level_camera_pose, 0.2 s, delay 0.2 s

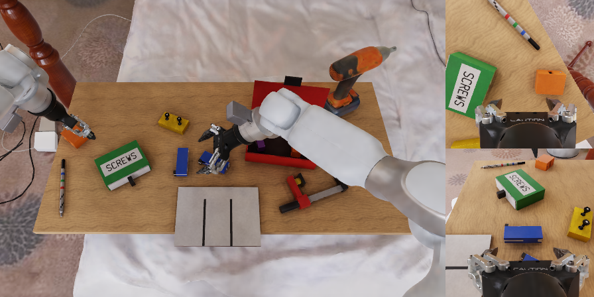R -74 810 440, -69 73 0, 1 0 100, 101. L -393 772 503, 13 97 19, -83 0 55, 82. Camera 987, 0 87 50, 100 1 0
R481702360431573500501500600101 L402693376513597519417500555082

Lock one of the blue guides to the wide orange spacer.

R479703360429571501501500600101 L394696378511598515419500558082
